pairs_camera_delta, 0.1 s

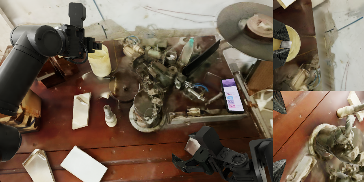R 159 202 649, -44 -1 90, 72 -60 35, 95. L -186 -201 761, 7 -23 97, 99 9 -5, 17. Camera 743, 0 -51 -86

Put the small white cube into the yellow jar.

R: position x=+0 y=+0 z=+0 rotation rx=+0.0 ry=+0.0 rz=+0.1 | L: position x=+0 y=+1 z=+24 rotation rx=+0.2 ry=+0.0 rz=-0.1 grip=-17
